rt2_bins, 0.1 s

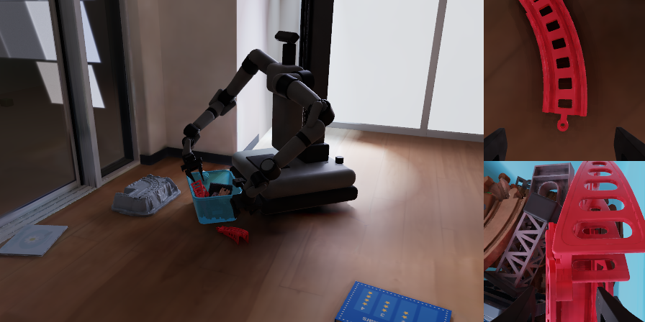R 464 -4 149, -23 64 -73, 95 -2 -31, 35. L 379 364 140, 4 -43 -90, -100 -8 0, 63. Base. Camera 888 1773 908, -32 -88 -34, -94 34 0

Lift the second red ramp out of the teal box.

0 128 132 127 128 127 128 163 128 128 128 128 128 128 75 128 128 128
